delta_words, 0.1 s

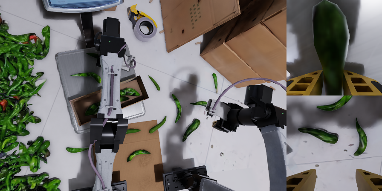R 472 624 -7, -1 100 -2, 41 2 91, 45. L 33 742 238, -1 99 15, -26 15 -95, 22. Camera 851, 25 96 11, 97 -25 0

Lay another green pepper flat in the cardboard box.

R right 0 tipaway 0 open 1 L right 1 down 2 near 1 tipright 1 close 9
